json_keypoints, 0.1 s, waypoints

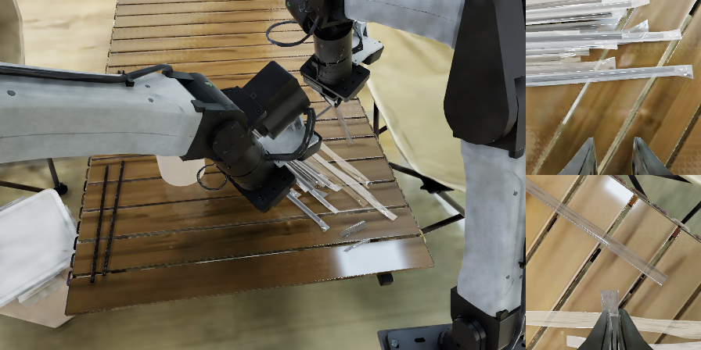R 433 -211 87, 22 -27 -94, -77 -64 0, 7. L 243 -69 76, 23 -36 -90, -83 -56 1, 25. Camera -81 2 551, 59 -10 -80, -10 -99 5
{"right": {"points": [406.0, -178.2, 199.5, 443.1, -202.0, 87.2, 422.7, -219.1, 87.2]}, "left": {"points": [215.6, -24.8, 184.1, 224.7, -81.1, 76.1, 262.2, -56.0, 75.6]}}

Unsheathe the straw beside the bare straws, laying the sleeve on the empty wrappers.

{"right": {"points": [405.9, -177.8, 198.9, 440.6, -204.0, 86.6, 425.3, -216.8, 86.6]}, "left": {"points": [249.2, 7.3, 207.0, 254.2, -38.3, 93.8, 290.1, -10.1, 93.2]}}
